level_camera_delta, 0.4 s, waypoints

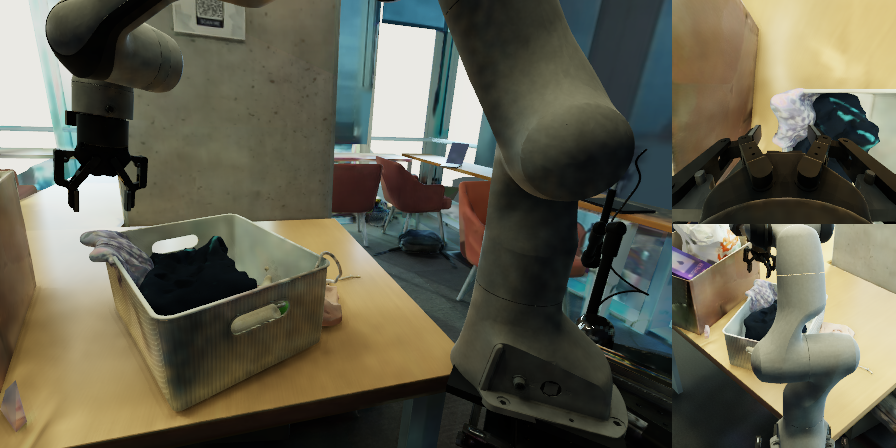R -414 178 613, -10 99 -9, 74 14 66, 70. Camera 415, 1 30 95, 100 -5 0

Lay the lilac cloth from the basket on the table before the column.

R488576501498500502501
